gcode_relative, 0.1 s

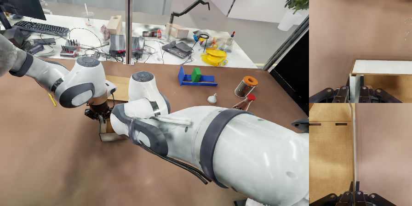R 357 -34 55, -4 1 -100, -100 -4 3, 4. L 432 135 56, 1 0 -100, 7 -100 0, 16. Camera 3 2 717, 63 -16 -76, -9 -99 13

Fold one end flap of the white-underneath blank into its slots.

T1 G91 G1 X0.0 Y0.0 Z0.0 A0.0 B0.0 C0.0 S0.0
T2 G91 G1 X0.0 Y0.0 Z0.0 A-0.2 B0.1 C0.0 S0.2
